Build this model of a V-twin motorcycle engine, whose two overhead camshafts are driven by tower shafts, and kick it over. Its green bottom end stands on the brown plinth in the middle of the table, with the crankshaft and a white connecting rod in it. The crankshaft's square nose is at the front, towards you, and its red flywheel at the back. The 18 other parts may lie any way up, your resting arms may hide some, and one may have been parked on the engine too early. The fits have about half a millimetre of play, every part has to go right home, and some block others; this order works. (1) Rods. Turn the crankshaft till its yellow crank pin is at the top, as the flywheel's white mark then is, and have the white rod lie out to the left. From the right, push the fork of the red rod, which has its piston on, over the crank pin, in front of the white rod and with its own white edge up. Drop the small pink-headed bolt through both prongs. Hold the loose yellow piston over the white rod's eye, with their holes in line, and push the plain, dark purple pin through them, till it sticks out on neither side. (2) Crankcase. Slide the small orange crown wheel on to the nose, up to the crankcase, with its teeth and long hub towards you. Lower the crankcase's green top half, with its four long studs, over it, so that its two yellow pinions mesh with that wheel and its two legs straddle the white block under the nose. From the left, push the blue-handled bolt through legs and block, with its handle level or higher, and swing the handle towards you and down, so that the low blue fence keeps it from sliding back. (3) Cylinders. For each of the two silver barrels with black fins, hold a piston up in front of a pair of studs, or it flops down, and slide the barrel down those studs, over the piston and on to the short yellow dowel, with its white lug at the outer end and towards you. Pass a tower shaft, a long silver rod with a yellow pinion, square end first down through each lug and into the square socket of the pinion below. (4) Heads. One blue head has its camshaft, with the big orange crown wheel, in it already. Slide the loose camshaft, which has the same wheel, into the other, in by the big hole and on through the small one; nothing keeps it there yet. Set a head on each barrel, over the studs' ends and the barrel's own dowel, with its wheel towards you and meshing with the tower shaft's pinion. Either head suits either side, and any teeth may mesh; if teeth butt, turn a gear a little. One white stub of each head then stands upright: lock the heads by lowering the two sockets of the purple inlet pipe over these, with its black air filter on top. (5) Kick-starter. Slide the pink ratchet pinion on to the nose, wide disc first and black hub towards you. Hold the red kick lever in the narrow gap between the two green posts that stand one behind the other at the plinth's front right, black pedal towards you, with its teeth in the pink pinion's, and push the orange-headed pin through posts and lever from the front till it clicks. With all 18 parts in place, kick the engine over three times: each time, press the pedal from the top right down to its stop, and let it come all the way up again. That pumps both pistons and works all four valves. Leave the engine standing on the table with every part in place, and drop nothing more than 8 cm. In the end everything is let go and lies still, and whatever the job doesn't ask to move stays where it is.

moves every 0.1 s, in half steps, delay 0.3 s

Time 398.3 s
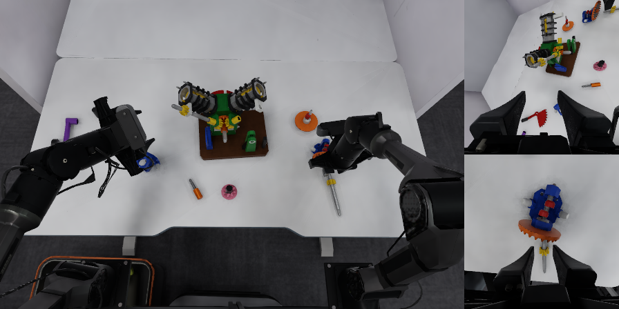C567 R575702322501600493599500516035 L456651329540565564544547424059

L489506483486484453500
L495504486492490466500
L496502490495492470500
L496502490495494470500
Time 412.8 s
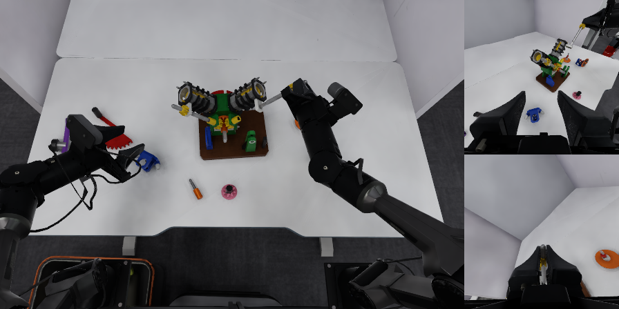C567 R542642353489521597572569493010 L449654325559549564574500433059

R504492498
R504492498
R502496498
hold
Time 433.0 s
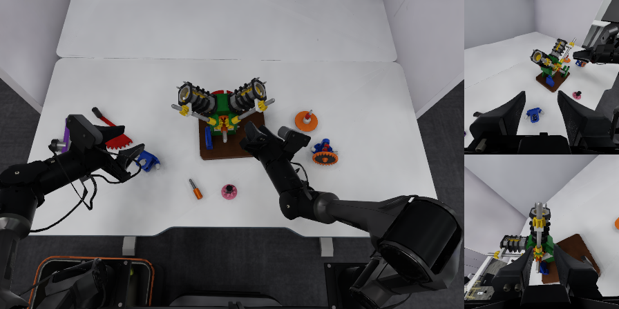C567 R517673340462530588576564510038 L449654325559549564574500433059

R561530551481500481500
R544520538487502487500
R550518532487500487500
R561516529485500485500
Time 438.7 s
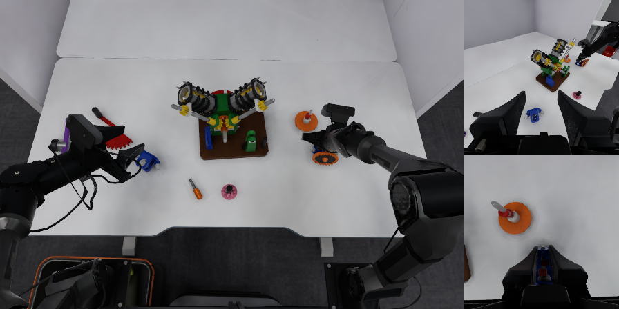C567 R574706347508591540598499482020 L449654325559549564574500433059

hold
hold
hold
hold
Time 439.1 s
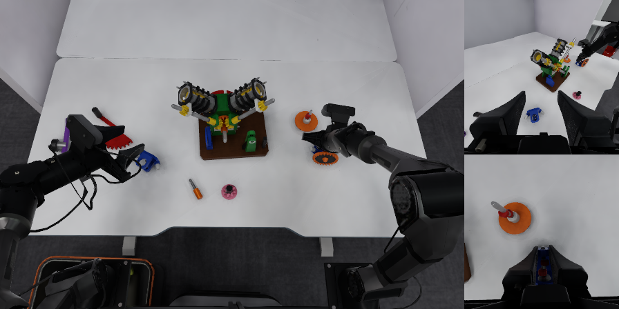C567 R575706347508591540598499482020 L449654325559549564574500433059

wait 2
R500476498
R498450500
R496408510510510510490
R493374524521520517490
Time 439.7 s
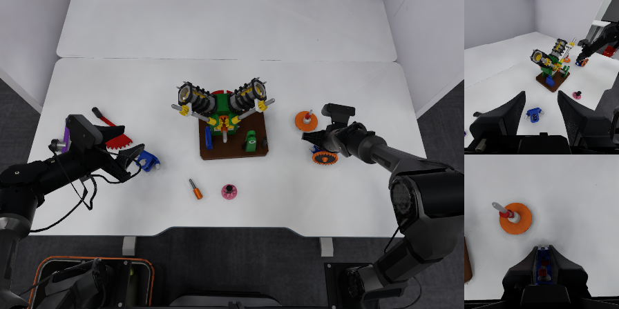C567 R574706347507591540598500482020 L449654325559549564574500433059

R486358537523526529490
R480354539520526535490
R464366542512518541490
R450376542506510546490
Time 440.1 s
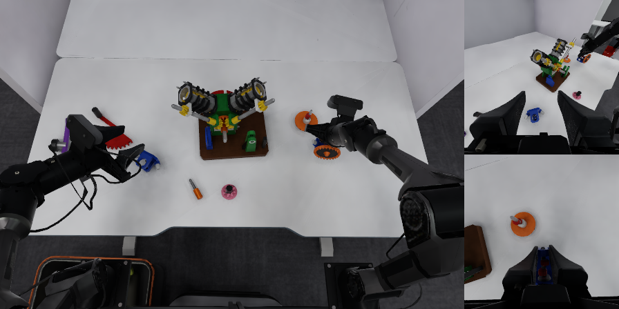C567 R573690349504589546596509475020 L449654325559549564574500433059

R432392545502496546490
R420400546500486546490
R414414544500476544490
R412424542502470542490
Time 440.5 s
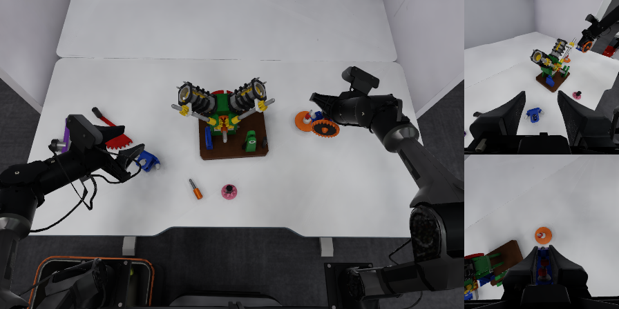C567 R566671357487585551589533468020 L449654325559549564574500433059

R412428538506466538490
R410428536510464536490
R417434530512466531490
R423438524513468527490
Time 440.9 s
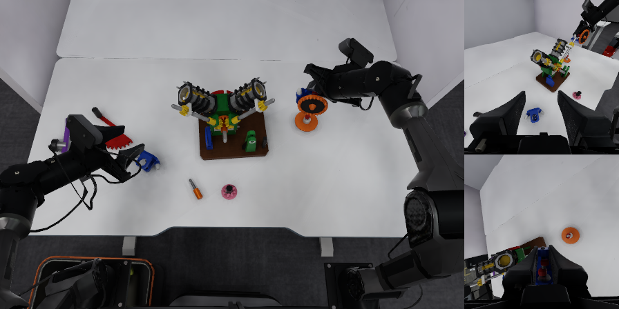C567 R552659365460579548582553480020 L449654325559549564574500433059

R437450515513474519490
R448458510511478515490
R460470504509484512490
R466476502506486510490
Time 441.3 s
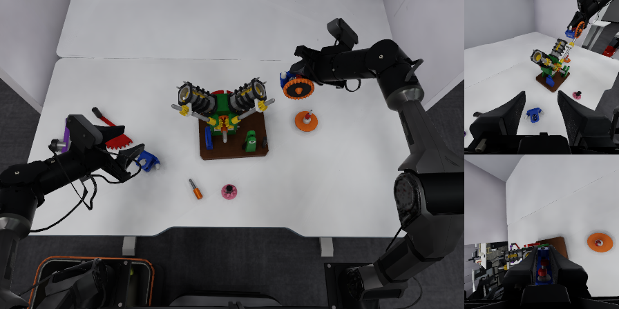C567 R540651371442568544575566497020 L449654325559549564574500433059

R470486497504490506490
R472494493502494504490
R474498491
R476504493
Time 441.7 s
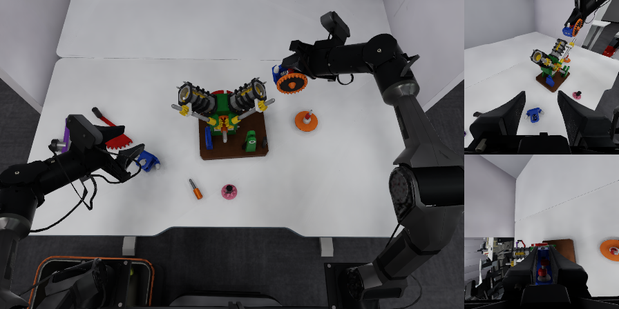C567 R536649372436564543572569503020 L449654325559549564574500433059

R478502495
R478498495
R482494497
R482492497
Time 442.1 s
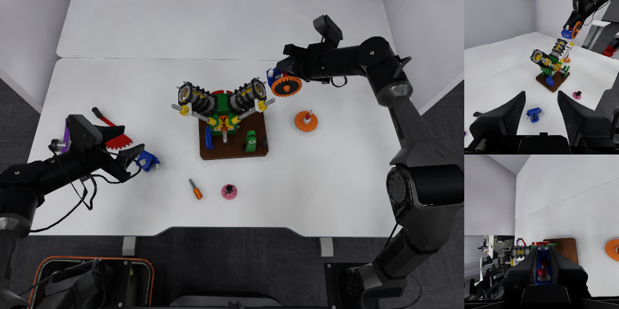C567 R533652371436565541572569504020 L449654325559549564574500433059

R482492495
R484492495
R486488497
R488484497504500504490
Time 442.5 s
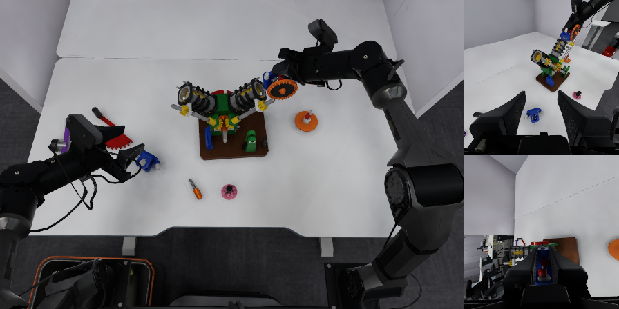C567 R531654370436565541572569504020 L449654325559549564574500433059

R490482498504500504490
R492480496504498504490
R492478498504498504490
R494478496
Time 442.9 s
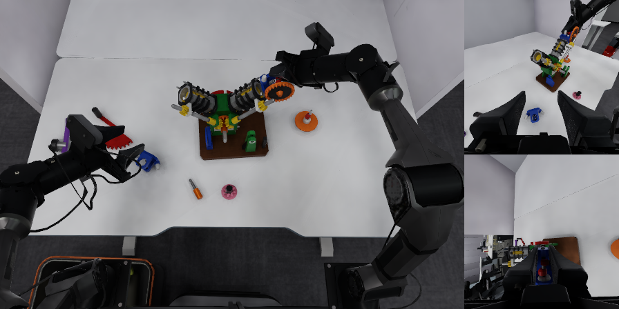C567 R530655370436565541572569503020 L449654325559549564574500433059

R494480496
R494482498
R496486498
R496490498
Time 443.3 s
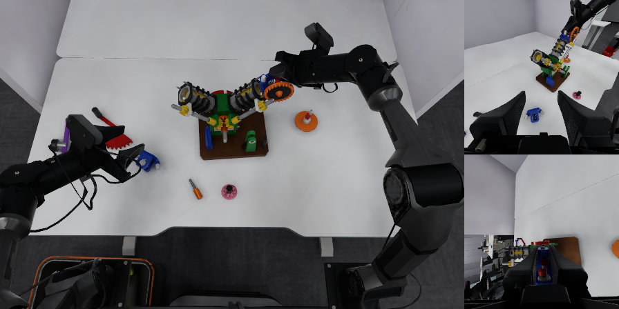C567 R530654370435564541572570504020 L449654325559549564574500433059

R498492500
R498496500
hold
hold
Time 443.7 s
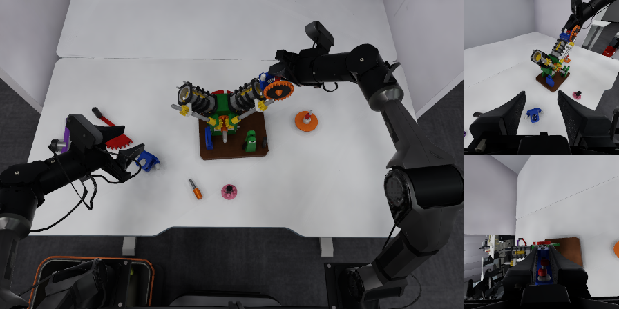C567 R529653370435563542571570505020 L449654325559549564574500433059

hold
R498502498
R496504498
R494506496
R494506496
R498508498
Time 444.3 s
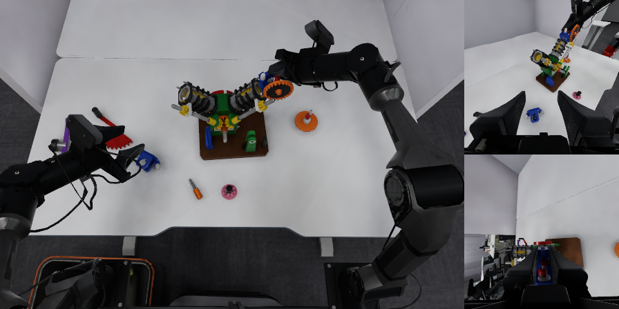C567 R529653369434563541571570505020 L449654325559549564574500433059

R502508500
R504508502
R504506504
R504506504
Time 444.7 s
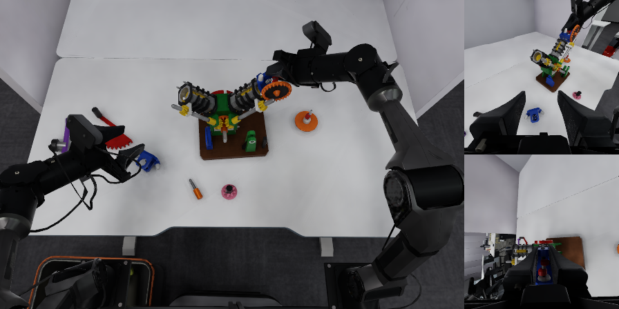C567 R528653369434563541571571506020 L449654325559549564574500433059

R502504504
R502504502
hold
hold
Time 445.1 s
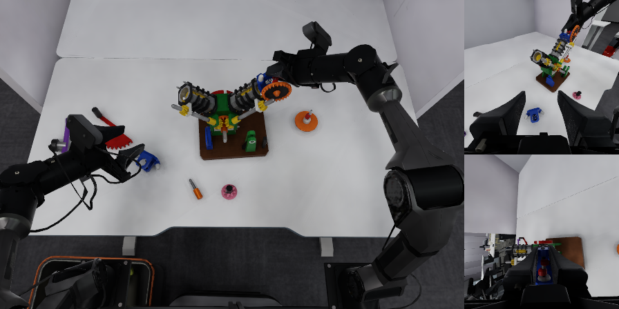C567 R528653369434563541571570505020 L449654325559549564574500433059

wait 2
R500502500498502500490
R500504500
R498504500
R496506500
R494506498
R494506498
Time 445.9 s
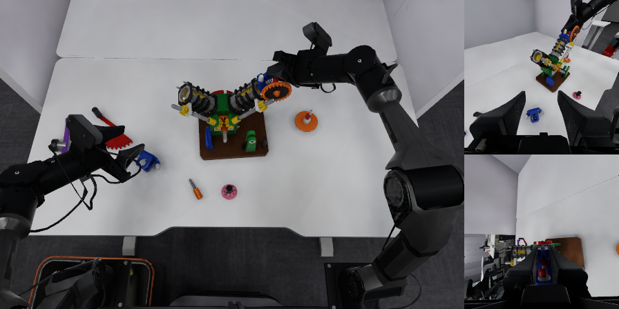C567 R528654369435563542571570505020 L449654325559549564574500433060

R494508498
R496506500
R494506498
R492508498
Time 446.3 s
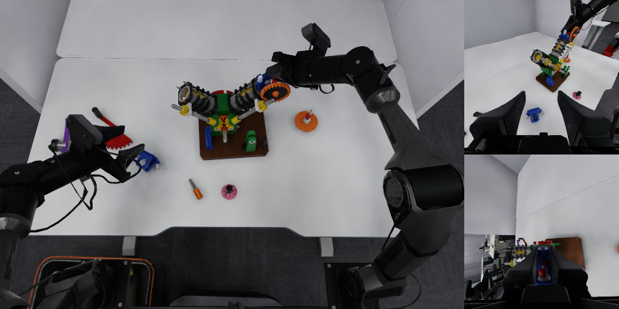C567 R527654369435563542571570504020 L449654325559549564574500433060

R492508498
R492508498
R492508498
R492508498
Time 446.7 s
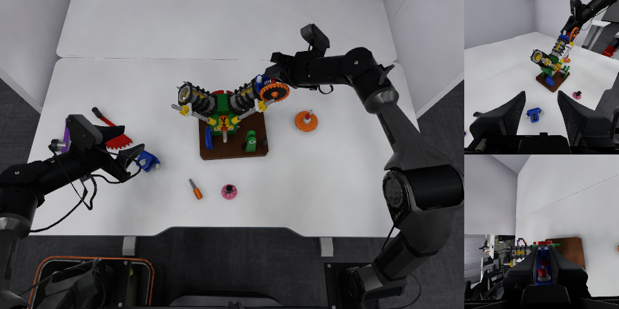C567 R527655369435563542571570504020 L449654325559549564574500433060

R492508498
R492510498
R492510498
R490510498
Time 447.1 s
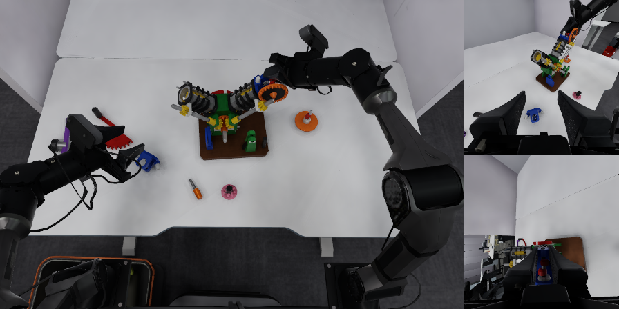C567 R526655369435563542571570504020 L449654325559549564574500433060

R490510498
R490510500
R490510498
R490510498
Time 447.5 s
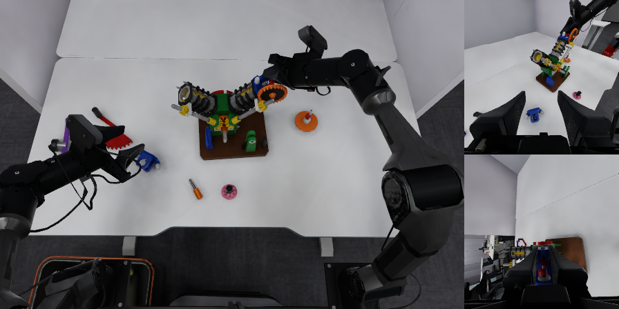C567 R526656369435563543571570504020 L449654325559549564574500433060

R492510498
R492510498
R492508498
R494508498
R494506500
